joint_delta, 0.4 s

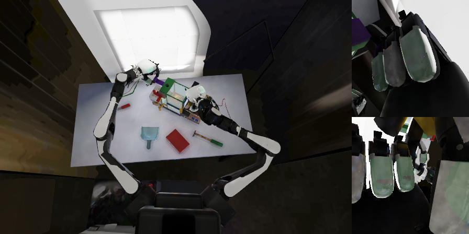R joints 16 -63 41 -48 -54 -15, 429 -65 273, -7 61 -79, -96 -26 -11, 19, tips 45 99 72, 49 54 77, 24 79 11, 36 79 -5, 51 78 -21. L joints -2 -78 114 113 -39 -50, 607 144 244, -15 -59 -80, 86 -48 19, 28, tips 21 -102 67, 22 -46 71, 16 -78 7, 32 -76 -5, 50 -74 -17. Camera 6 18 1191, 35 0 -94, 1 -100 1

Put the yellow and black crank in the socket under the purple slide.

R516291604440386513481 L498504494524507489472
